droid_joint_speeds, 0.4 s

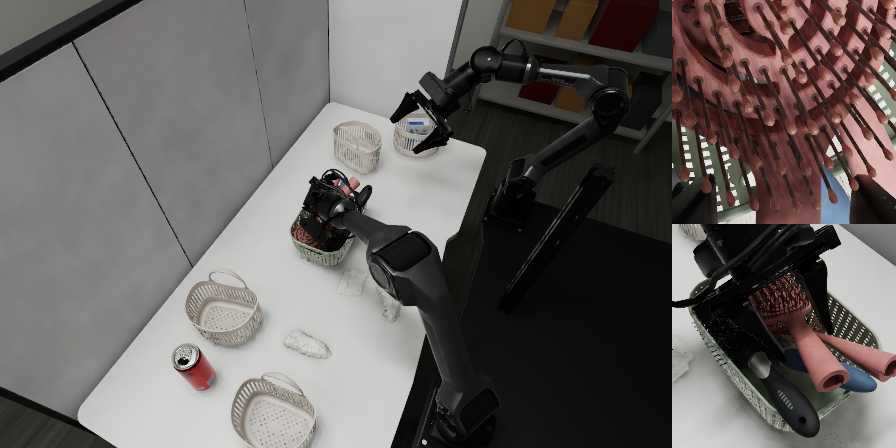R joints 3 65 -55 49 49 -74, 288 -185 292, 59 59 -56, 75 -65 11, 100. L joints -29 128 -102 -45 48 -74, 408 -66 124, 10 -66 -74, 92 -24 33, 47. Camera 137 558 897, 25 -56 -79, -91 -41 0

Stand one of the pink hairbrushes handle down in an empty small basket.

[0.00, 0.00, 0.00, 0.00, 0.00, 0.00, 0.00, -0.02, 0.03, -0.01, -0.01, -0.03, 0.01, 0.58]
